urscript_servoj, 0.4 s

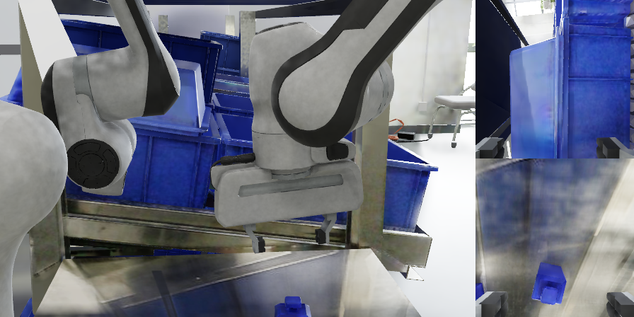R joints 55 -22 -8 -165 -7 139 92, 223 -58 160, -2 -7 -100, 11 -99 6, 77. L joints -24 -5 9 -157 161 117 -27, 503 209 268, 100 2 -2, -2 15 -99, 78. Camera -470 73 451, 97 -8 -24, -8 -100 0
servoj([0.9516, -0.3913, -0.1320, -2.8848, -0.1242, 2.4329, 1.6029]) # right
rq_move(5) # right
servoj([-0.4235, -0.0952, 0.1579, -2.7454, 2.8119, 2.0502, -0.4649]) # left
rq_move(1) # left

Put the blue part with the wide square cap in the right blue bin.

servoj([1.0079, -0.3445, -0.1652, -2.9136, -0.0157, 2.5078, 1.5862]) # right
rq_move(0) # right
rq_move(0) # left
